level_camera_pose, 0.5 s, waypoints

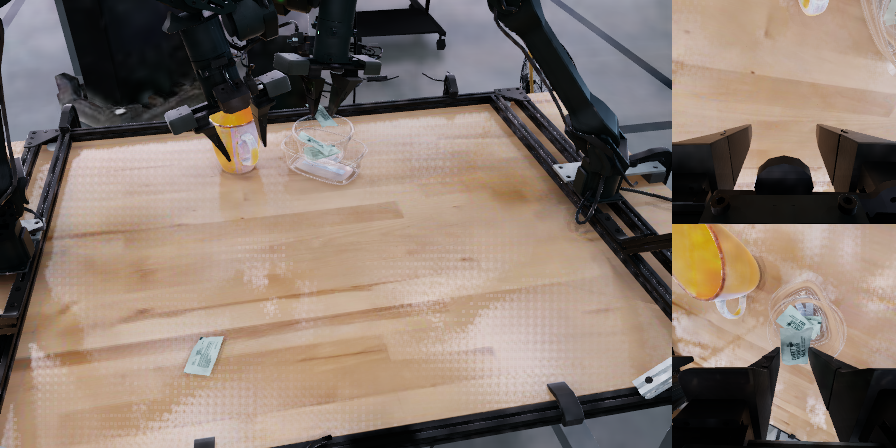R -21 494 947, -15 97 -21, 82 24 52, 31. L -137 488 815, 26 96 -12, 89 -19 41, 51. Camera 616, 0 61 79, 100 0 0
R495623487485597479582524552031 L466622454526596488589481541051

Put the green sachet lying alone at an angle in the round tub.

R495623487485597479582524552018 L465644394497578437600497493052
